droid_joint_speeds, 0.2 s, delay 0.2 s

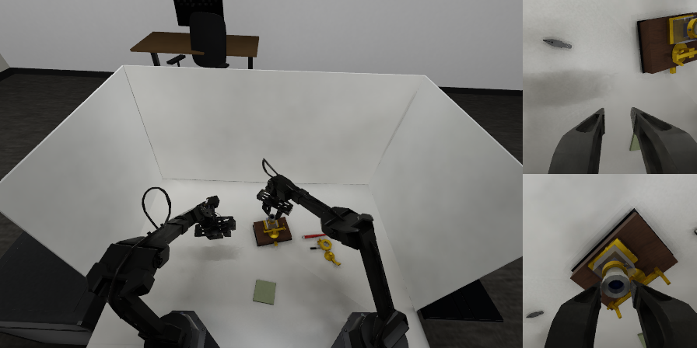R joints 32 40 -23 -1 72 66, 446 -10 115, 0 1 -100, -54 -84 -1, 32. L joints -8 1 38 -28 41 10, 332 178 144, 18 -34 -92, 0 -94 35, 27. Camera -114 69 943, 70 -3 -72, -1 -100 3

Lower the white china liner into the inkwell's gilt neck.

[0.00, 0.04, 0.02, 0.00, -0.06, 0.00, 0.71, 0.00, 0.00, 0.00, 0.00, 0.00, 0.00, 0.62]
